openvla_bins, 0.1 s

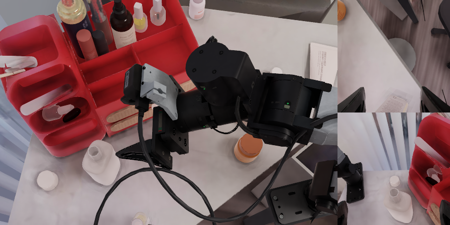R -63 21 596, -90 21 38, 1 -86 50, 92. L 19 227 653, 36 0 93, -1 100 1, 55. Camera 829, 0 -35 -94

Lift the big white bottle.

122 131 132 125 144 128 239 133 122 132 136 134 118 160
